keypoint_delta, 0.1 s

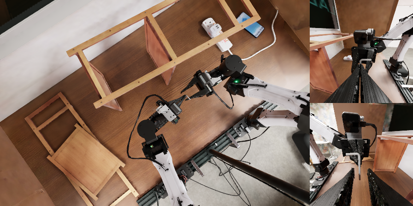R 123 666 106, -85 0 -52, -52 1 85, 27. L 109 643 91, 75 1 66, 66 -2 -75, 3. Camera 950, 1 99 11, 100 -1 0

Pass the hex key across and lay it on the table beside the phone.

R504505497495500505501500498 L500500500497500503503500497
